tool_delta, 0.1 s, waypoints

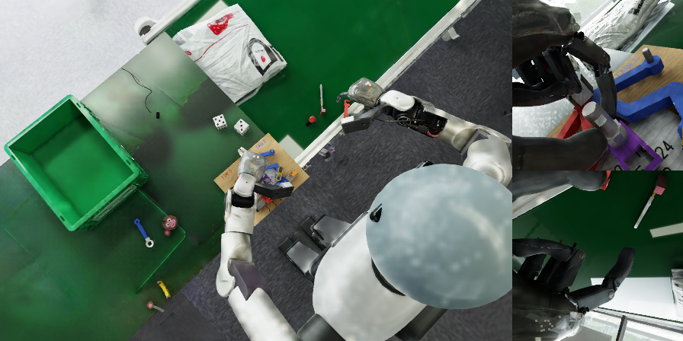R 304 1108 421, -25 97 1, -66 -18 73, 53, tips 96 90 104, 39 160 136, 15 103 70, -4 109 76, -20 105 68. L 14 1179 205, -1 100 3, -29 2 -96, 13, tips 91 -111 95, 40 -132 129, 15 -102 70, -3 -112 70, -17 -107 70. Camera 1236, -1 98 18, 100 1 0

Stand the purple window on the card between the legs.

R500500499500500500505t500500500i500500500 L501500505500500499487m500500500
